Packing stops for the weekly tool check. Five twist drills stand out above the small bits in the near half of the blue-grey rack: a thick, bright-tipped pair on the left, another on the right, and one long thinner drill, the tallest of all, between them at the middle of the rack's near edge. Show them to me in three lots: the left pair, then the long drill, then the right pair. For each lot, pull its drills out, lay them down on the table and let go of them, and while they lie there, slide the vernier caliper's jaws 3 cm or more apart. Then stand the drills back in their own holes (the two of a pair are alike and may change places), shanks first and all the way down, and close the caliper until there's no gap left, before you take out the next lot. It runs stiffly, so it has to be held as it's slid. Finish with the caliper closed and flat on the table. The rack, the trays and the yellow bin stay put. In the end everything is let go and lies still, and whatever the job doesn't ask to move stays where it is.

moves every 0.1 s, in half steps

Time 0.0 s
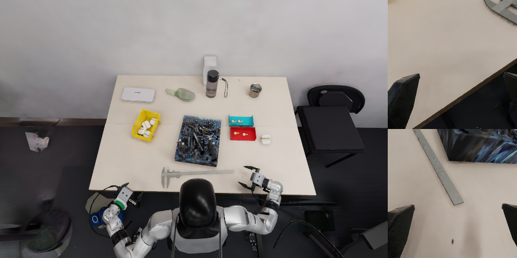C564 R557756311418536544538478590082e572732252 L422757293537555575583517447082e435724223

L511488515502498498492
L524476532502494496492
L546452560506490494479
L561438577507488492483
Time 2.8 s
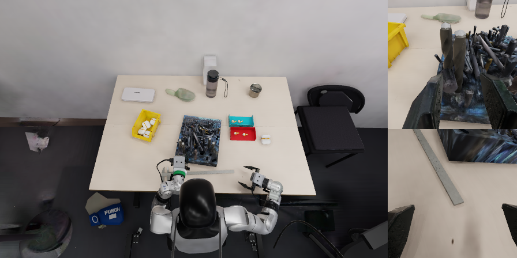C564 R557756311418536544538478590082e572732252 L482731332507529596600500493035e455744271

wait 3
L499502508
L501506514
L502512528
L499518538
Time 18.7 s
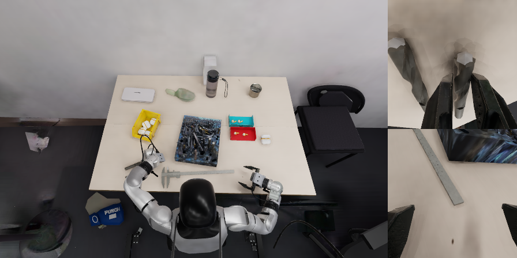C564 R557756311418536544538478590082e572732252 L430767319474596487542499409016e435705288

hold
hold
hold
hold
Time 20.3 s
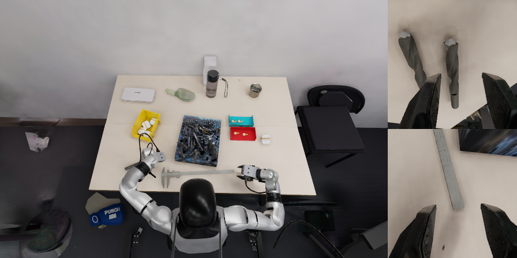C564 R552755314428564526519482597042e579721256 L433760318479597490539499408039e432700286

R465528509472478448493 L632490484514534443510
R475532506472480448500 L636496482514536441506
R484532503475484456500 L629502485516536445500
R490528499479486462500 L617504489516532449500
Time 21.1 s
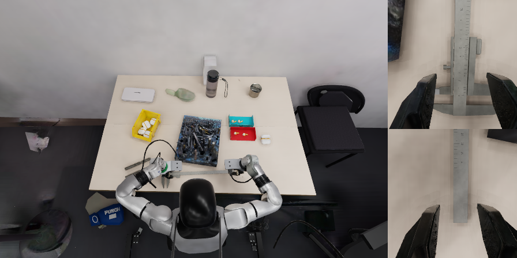C564 R545761316459591497495501600035e578714274 L469762313533594501507499400048e428705279

R502500504 L528496498503508488500
R502496506 L516496499503504492500
R502496506 L510498499
R500494506 L508498499
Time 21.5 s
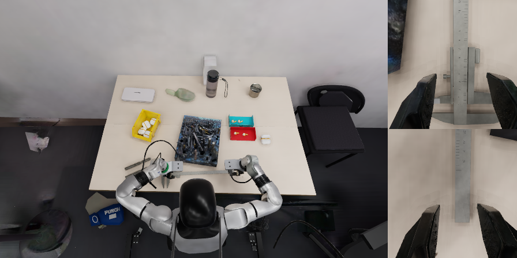C564 R545762316460591496495502600035e578714274 L471762313536593502505500400048e427706279

R502494506 L506498498
R502496506 L506498498
R500496506 L504498498
R500498504
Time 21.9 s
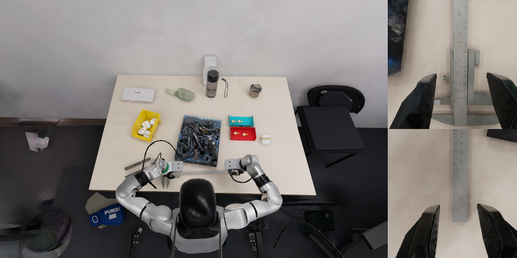C564 R545761316460591497495501600035e578714274 L471762313537593502505500400048e427706279

hold
hold
hold
R500506500 L500506498
R498512502 L500512498
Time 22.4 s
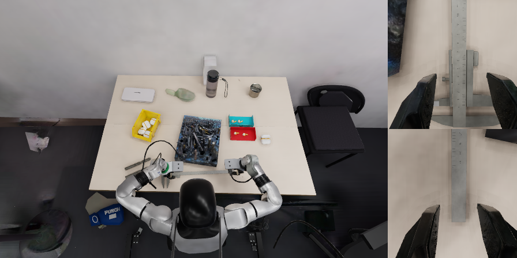C564 R545761317459591498495500600035e578714274 L471762312538593501504500400048e427706279

R498512502 L500512498
R498516500 L500512500
R498516500 L498516500
R498514500e500494506 L498516500
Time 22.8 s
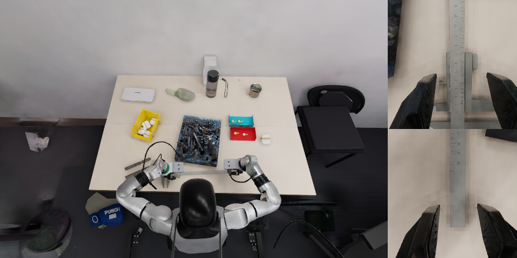C564 R544763317459591498496500600035e577715275 L472764312539592501504499400048e427707279

R500514498e500492504 L496516500
R498518494 L496518502
R496516494 L498516502
R496516494 L498516502
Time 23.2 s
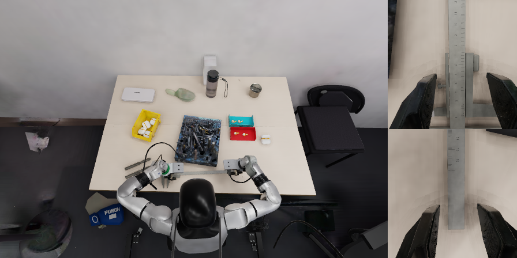C564 R544765317460592499495500600035e577715275 L472766312539592501504499400048e428708279

R499518492 L496516502
R501516492 L496514500
R500516494 L496516502
R500520494 L496518500
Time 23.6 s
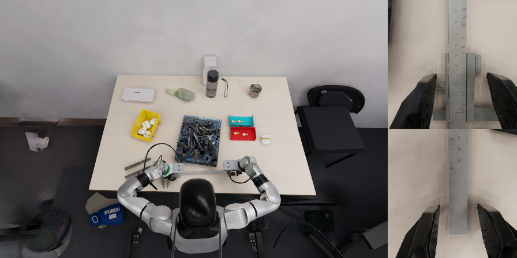C564 R544767317459591498496500600035e577716275 L472768312539592501505499400048e428709279

R500500500500500500500 L500500500500500500500
R500500500 L500500500
hold
hold
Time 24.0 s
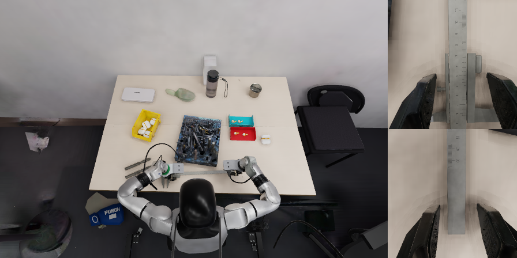C564 R544767317459591499495499600035e577716275 L472768312539592501504500400049e428709279

hold
L496506502
L494512504500500504500
L494516504
L500500500500500500500
L500500500
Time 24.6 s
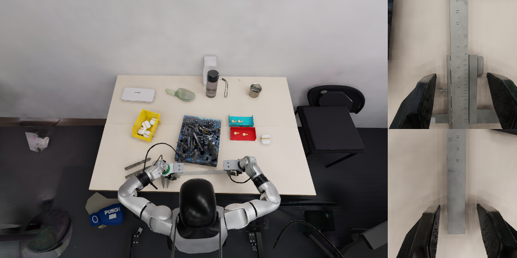C564 R544767317459591499495499600035e577716275 L472768312539592501504500400049e428710279

L498500498
hold
hold
R500500496 L492498499
R500500494 L488496497
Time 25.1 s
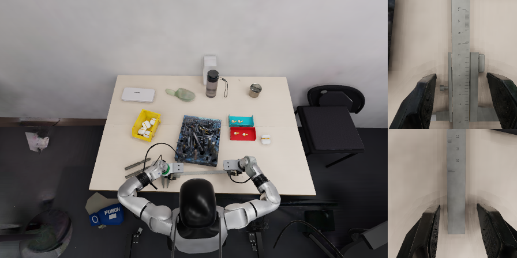C564 R544767317459591499496499600035e577716275 L471768313539592502505500400049e428709279

R500500496500500500466 L492498497500500500460
R500500496500498500466 L500498496500502498460
R498500496500498500480 L502500496498502498465
R498500496500498500484 L502500498500502500471
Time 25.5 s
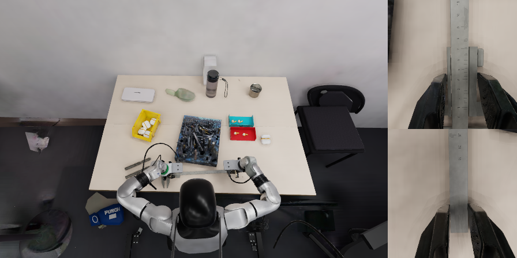C564 R544767317460592500496499600017e577715275 L471768312538592502505500400029e427709279

R498500496500498500484 L502500498500502500471
R498500496500498502484 L502500498500502500471
R498500496
hold
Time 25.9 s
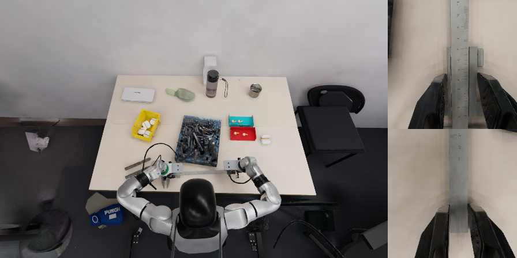C564 R545767317460591500496499600017e577715274 L471768312538592502504500400029e428709279

L504496500
L508494501
L518494501
L524494502
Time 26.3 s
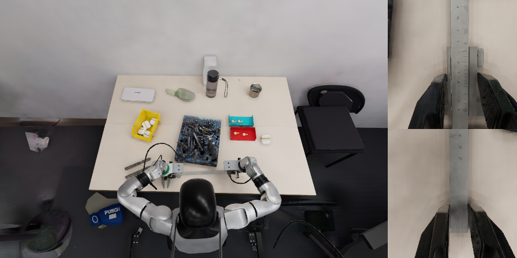C564 R545767317459591499496499600017e577715274 L472768312538593502504500400029e428709279

L526494502500500500490
L518494503
L516494503
L516496505502498500490
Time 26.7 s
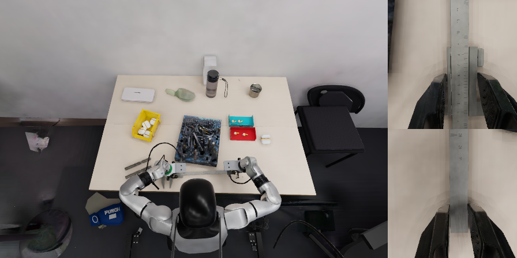C564 R545767317459591499495499600017e577715274 L474767312538593501504499400029e429710281

L520494505
L520494505500500502490
L514494505
L508494505
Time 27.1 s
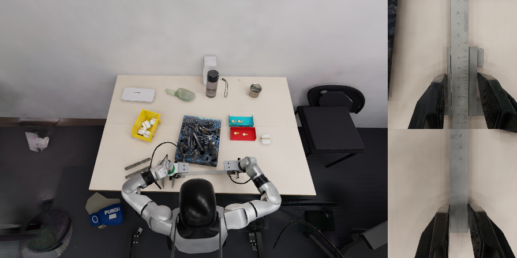C564 R544767317459591499495499600017e577715274 L478767312537593501504499400029e431711283

L504496504
L502496504
L502496504
L502496504
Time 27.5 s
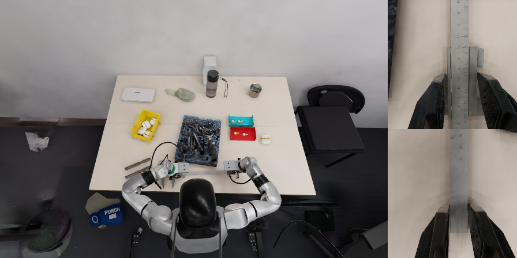C564 R544767317459591499495499600017e577715274 L478767312537593501504499400029e431711283

L502496504
L502496504
L502496504
L500498502
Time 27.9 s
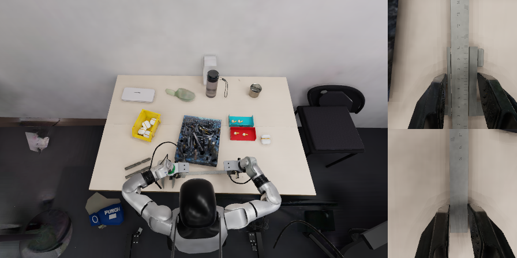C564 R544767317459591499495499600017e577715274 L478767312536593501504499400029e431710284

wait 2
L500498502502498500514
L500498502502500500509
L500500502502500500507
L496504496
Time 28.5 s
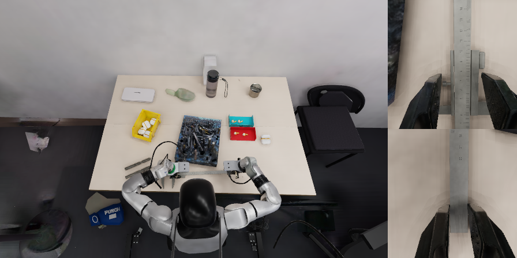C564 R544767317459591499495499600017e577715274 L478766313537593502504500400038e431710284

L496506496
L498506496
L498494496
L498482496
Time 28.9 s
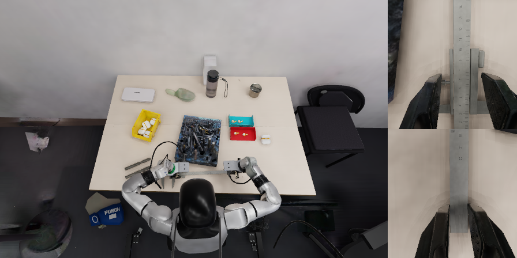C564 R544767317459591499495499600017e577715274 L478766313537593502505500400038e431710283

L490462499498498504505
L482448503498496506505
L445458508495486520500
L413474510490480533500
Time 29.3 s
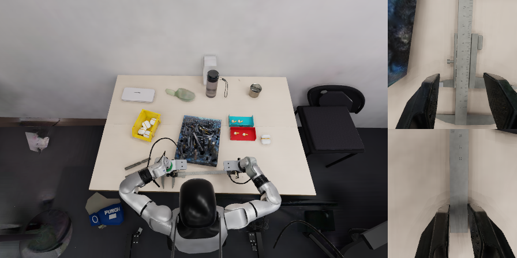C564 R544767317459591499495499600017e577715274 L472758314530596502509499400042e430704283

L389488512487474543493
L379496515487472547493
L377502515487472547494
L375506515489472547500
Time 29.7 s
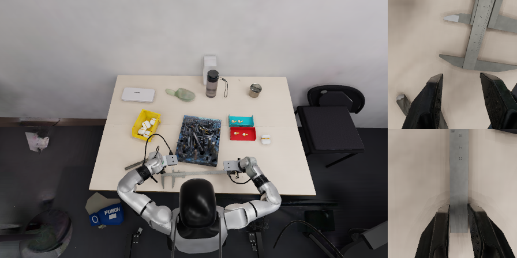C564 R544767317459591499495499600017e577715274 L453757316504600496525496403035e431699284

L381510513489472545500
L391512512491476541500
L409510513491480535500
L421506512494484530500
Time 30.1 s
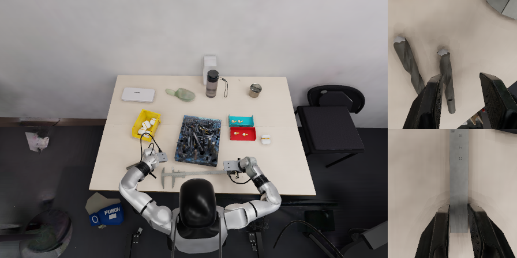C564 R544767317459591499495499600017e577715274 L437759318484598490538497407035e432699286

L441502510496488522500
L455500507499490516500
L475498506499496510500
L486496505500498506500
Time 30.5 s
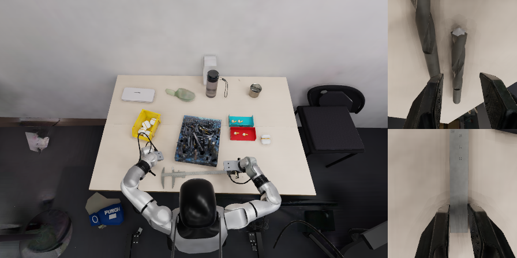C564 R544767317459591499495499600017e577715274 L430760319476596487543498410035e433699287

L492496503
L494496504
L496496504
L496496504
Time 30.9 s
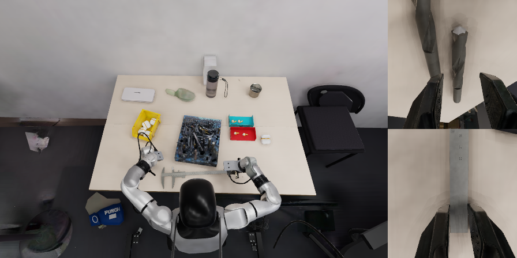C564 R544767317459591499495499600017e577715274 L429760319475596486543498410035e433699287

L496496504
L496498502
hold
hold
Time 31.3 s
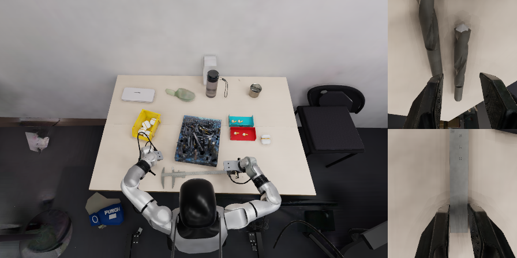C564 R544767317459591499495499600017e577715274 L429760319474596486543499410035e434700287

hold
L498508498
L496516498
L496530496
L498536498
L502534500
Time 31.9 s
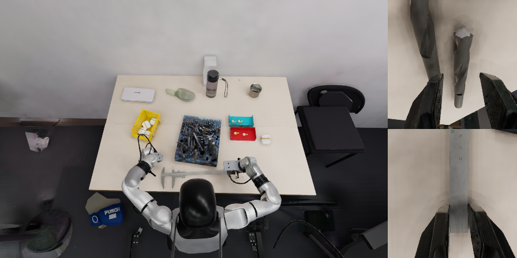C564 R544767317459591499495499600017e577715274 L428764319473595486543499410035e434702287

L502528500
L502522500
L502516498
L502510500500498498465
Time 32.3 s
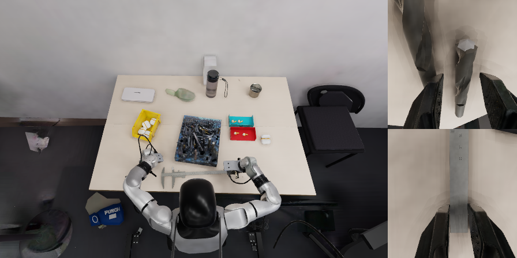C564 R544767317459591499495499600017e577715274 L428768319473595487543499410027e434704288

L504506498500498498465
L504506498500498498480
L504504496500498498485
L504504496500500498485
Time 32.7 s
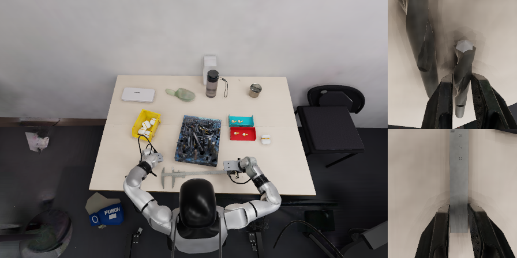C564 R544767317459591499495499600017e577715274 L428768319473596487544500410016e434704288

L504504496498500498485
hold
L500500498
L500488498
L500474498
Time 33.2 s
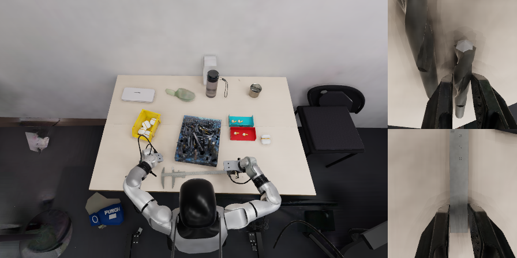C564 R544767317459591499495499600017e577715274 L428767319475596486543499410016e434703287

L506444502505500492490
L507418509511498489490
L521394516520496471490
L540384523525498456490
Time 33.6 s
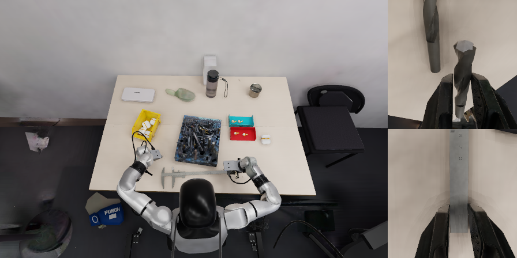C564 R544767317459591499495499600017e577715274 L430753319486599492546500411016e430696283

L550378528532498448490
L556378528532500446490
L558382530534500444490
L560386532534498442490
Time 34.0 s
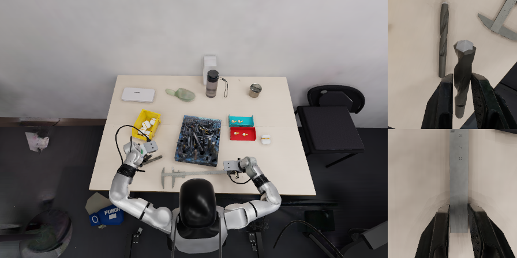C564 R544767317459591499495499600017e577715274 L437736323513599508548501412016e427690277

L563394537536498441490
L569398537536498441490
L573408539536496441490
L575416542537496439490
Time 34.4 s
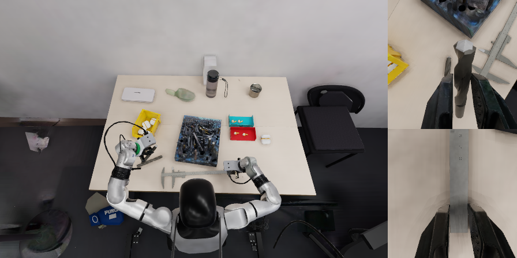C564 R544767317459591499495499600017e577715274 L449719330548583529551501414016e426689274

L579426542537496439490
L583428544539496437490
L593430547541496439490
L599432547541498439490
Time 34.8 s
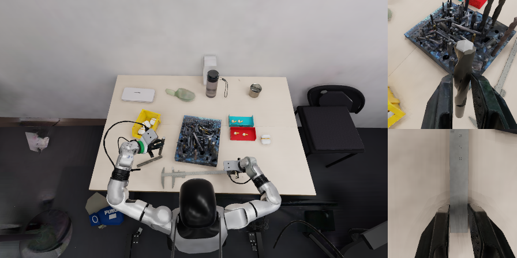C564 R544767317459591499495499600017e577715274 L463712338570555545555498416016e425692274

L597444545536500448490
L589456543529500458490
L566470533520498475490
L546478523513500487490
